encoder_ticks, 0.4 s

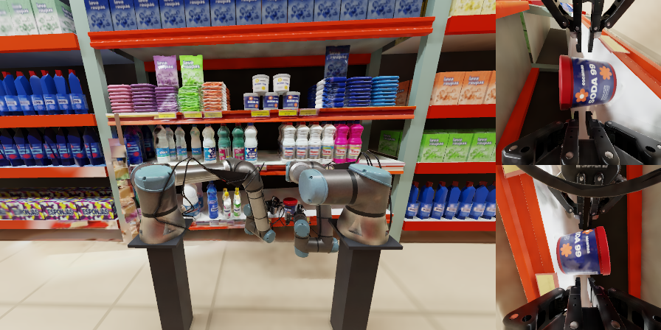R joints 88 9 104 -283 -98 98, 543 -273 -327, 97 -18 -19, 16 -13 98, 16. L joints 41 6 70 -244 -89 -92, 630 -165 -321, 65 -73 -20, -16 13 -98, 15. Camera -559 14 277, 97 4 -25, 4 -100 -2
3050,2155,3233,-1169,930,3159,16,2517,2111,2845,-729,1033,1005,15

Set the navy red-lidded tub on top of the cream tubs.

3033,2148,3226,-1158,947,3155,15,2519,2116,2818,-706,1031,1005,15
